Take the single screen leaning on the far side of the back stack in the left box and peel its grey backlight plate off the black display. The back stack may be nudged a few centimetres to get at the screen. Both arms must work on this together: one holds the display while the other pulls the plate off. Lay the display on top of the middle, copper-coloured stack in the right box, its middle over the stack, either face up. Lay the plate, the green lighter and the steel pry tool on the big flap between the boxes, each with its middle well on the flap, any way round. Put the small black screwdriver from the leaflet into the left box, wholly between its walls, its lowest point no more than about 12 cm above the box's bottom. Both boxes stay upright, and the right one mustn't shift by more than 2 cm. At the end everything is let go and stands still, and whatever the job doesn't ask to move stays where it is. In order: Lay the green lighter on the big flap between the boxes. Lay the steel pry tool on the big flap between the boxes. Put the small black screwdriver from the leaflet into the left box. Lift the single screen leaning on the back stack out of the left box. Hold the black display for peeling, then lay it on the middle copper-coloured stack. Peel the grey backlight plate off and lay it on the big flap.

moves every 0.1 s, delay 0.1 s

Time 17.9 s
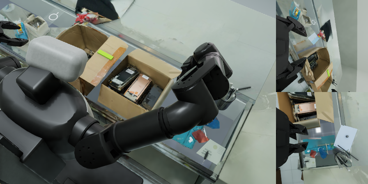C560 R549767393502600501575500434030e536651330 L370735465567560544556499417092e325744378

R492587493498498501500e513544524
R490560493499498502500e508531515
R492526496e503514506
R498505500
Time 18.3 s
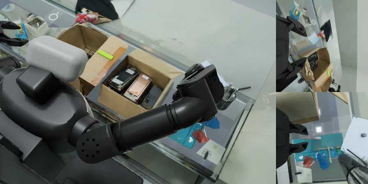C560 R547791391500600500576500435030e540663337 L370735465567560544556499417092e325744378

R500499502
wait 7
R500502501
R500504501
R500506500
R499505499e504508496
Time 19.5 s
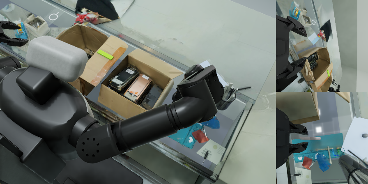C560 R547792391500600500576500435030e540664337 L370735465567560544556499417092e325744378

R499504500e504509495
R498505500
R499506499
R500505499
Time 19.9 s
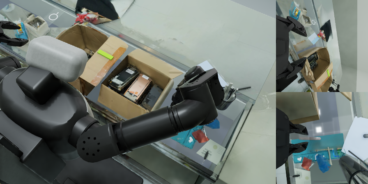C560 R546794391500600500576500435030e541667337 L370735465567560544556499417092e325744378

R499504500
R499505500
R499506500
R499505499
